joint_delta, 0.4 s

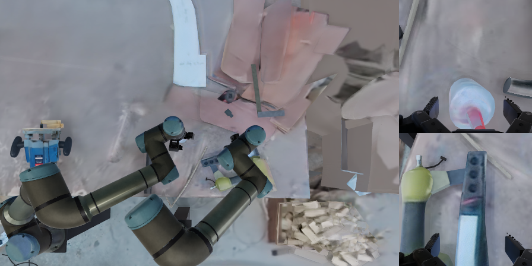R joints 40 -76 108 -111 -93 23, 403 -593 103, -15 12 -98, 94 31 -11, 87. L joints 28 -43 62 -110 -90 -54, 488 -321 70, 0 0 -100, 12 99 0, 87. Camera 315 -424 1397, 14 0 -99, 1 -100 0

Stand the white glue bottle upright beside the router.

R500500500500500500501 L500502502497500499501
